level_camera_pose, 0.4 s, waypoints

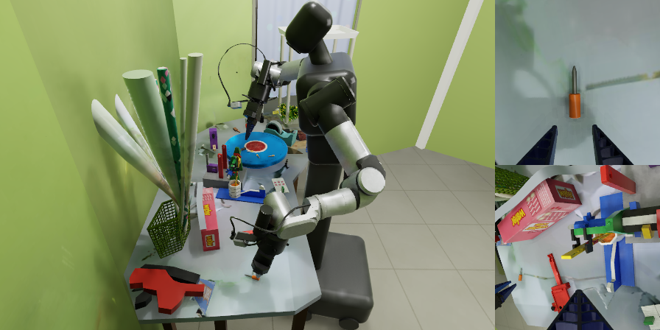R -5 615 1097, -35 81 -47, 23 56 80, 0. L 40 838 601, -23 97 10, 39 0 92, 33. Camera 886, 0 57 82, 100 0 0
R499654524465581453523556580000 L510709400477597510539500592033

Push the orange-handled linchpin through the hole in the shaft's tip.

L508718401477597510539500592034
